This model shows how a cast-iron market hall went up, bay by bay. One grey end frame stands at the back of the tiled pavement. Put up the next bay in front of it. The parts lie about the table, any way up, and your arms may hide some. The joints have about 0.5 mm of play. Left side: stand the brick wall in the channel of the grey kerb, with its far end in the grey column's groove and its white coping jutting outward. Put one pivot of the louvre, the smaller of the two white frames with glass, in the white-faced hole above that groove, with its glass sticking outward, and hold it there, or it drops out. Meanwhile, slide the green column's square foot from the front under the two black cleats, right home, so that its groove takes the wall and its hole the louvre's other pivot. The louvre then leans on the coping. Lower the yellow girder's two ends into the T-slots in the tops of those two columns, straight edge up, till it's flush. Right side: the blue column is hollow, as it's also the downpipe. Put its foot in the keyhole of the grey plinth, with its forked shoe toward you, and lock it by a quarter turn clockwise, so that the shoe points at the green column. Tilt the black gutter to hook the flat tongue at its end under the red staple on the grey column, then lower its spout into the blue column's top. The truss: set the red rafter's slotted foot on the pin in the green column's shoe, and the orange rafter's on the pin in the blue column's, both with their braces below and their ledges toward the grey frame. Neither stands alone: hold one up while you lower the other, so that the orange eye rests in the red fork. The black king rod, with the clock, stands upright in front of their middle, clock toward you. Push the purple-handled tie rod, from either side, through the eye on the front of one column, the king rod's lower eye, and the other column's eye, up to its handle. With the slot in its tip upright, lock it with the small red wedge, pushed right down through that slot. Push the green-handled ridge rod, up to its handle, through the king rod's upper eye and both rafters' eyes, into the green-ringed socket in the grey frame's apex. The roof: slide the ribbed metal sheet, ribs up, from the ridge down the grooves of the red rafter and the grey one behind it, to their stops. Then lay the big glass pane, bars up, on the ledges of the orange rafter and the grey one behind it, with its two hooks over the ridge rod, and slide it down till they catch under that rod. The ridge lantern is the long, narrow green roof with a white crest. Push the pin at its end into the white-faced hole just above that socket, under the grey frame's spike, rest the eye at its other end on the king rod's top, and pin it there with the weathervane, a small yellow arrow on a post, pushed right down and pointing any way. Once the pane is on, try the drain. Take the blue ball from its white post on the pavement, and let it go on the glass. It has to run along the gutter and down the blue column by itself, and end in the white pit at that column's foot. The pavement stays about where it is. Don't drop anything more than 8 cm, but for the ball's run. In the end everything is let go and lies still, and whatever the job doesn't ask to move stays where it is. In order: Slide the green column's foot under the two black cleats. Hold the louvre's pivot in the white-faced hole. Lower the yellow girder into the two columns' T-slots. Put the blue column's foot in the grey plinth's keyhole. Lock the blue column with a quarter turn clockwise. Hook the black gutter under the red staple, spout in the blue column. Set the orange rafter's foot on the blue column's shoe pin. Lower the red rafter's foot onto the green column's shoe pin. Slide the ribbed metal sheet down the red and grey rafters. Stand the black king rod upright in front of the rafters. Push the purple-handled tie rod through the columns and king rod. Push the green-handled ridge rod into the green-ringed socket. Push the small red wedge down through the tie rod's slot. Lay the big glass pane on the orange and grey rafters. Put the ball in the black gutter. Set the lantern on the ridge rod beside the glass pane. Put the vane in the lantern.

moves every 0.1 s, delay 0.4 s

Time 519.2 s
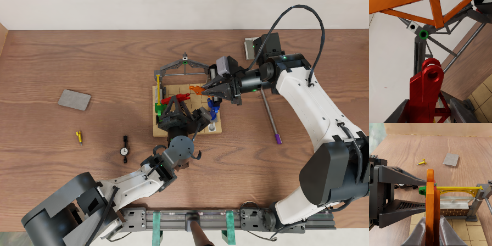C571 R512638318405531494494500600010 L494649318497508600559581495034

R499504500
R497508500
R497510500501500500491
R497508499
R496507499
R496507499500500499491
R496508499500501499491
R496509499
R497505498
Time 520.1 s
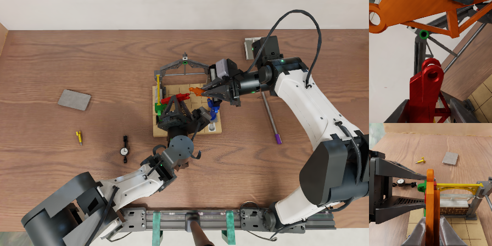C571 R512641319405531495494499600010 L494649318497508600560580495034

R497501498
R496499498
R497499498
R497499498
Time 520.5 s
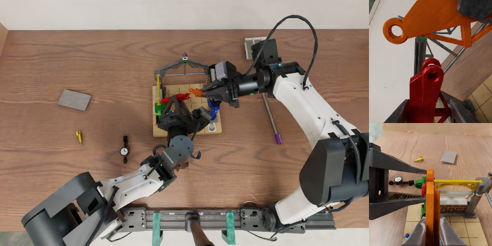C571 R512644319405531496495499600010 L494649318497508600560580495034

R497499498
R496499498
R497499498
R497498498
